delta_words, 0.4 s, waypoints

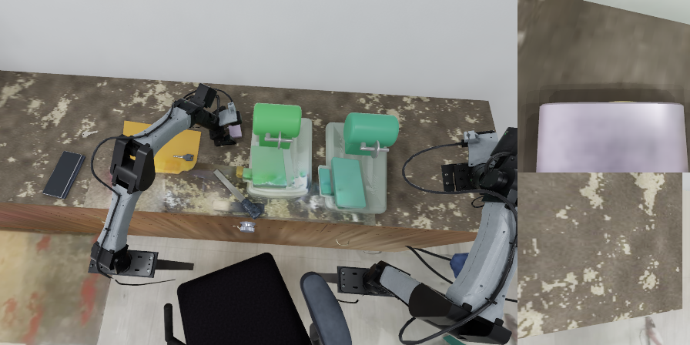R 531 636 225, 47 80 37, 87 -48 -7, 98. L -104 934 503, 59 80 9, 17 -2 -98, 92. Camera 950, 0 94 34, 100 0 0

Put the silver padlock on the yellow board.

R open 1 L right 1 up 4 away 2 tipaway 1 close 1
